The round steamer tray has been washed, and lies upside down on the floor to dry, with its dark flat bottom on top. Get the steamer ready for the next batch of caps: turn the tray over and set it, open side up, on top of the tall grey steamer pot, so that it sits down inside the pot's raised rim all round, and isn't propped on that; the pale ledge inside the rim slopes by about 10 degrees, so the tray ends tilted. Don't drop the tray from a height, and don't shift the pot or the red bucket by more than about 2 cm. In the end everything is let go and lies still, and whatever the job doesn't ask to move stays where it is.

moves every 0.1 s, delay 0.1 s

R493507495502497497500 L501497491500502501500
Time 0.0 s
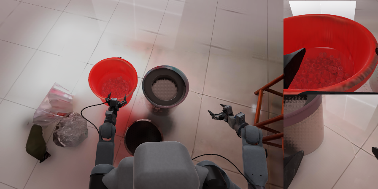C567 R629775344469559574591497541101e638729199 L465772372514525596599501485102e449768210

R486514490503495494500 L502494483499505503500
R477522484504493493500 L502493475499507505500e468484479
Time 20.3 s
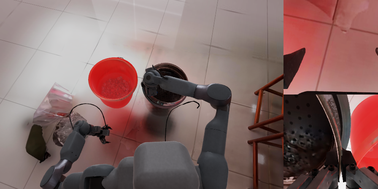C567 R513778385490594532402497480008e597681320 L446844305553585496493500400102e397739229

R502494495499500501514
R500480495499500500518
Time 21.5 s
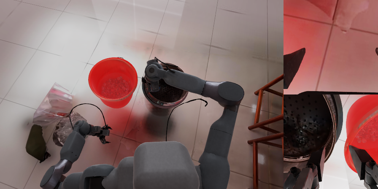C567 R515754380490595531402496480039e601669317 L446844305553585496493500400102e397739229

hold
hold
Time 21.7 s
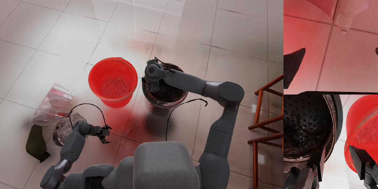C567 R515754380490595531402496480039e601669317 L446844305553585496493500400102e397739229

hold
hold
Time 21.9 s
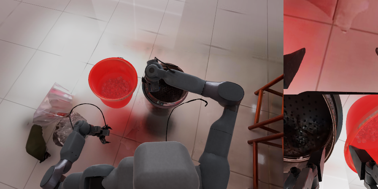C567 R515754380490595531402496480039e601669317 L446844305553585496493500400102e397739229

hold
hold
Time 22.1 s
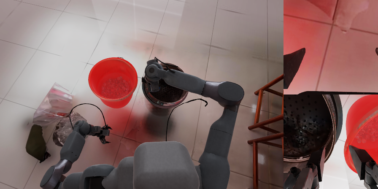C567 R515754380490595531402496480039e601669317 L446844305553585496493500400102e397739229

hold
hold
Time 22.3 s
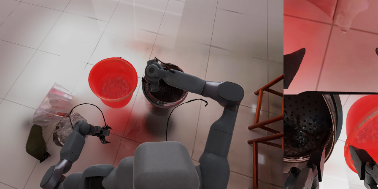C567 R515754380490595531402496480039e601669317 L446844305553585496493500400102e397739229

hold
hold
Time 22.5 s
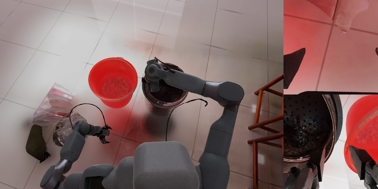C567 R515754380490595531402496480039e601669317 L446844305553585496493500400102e397739229

done
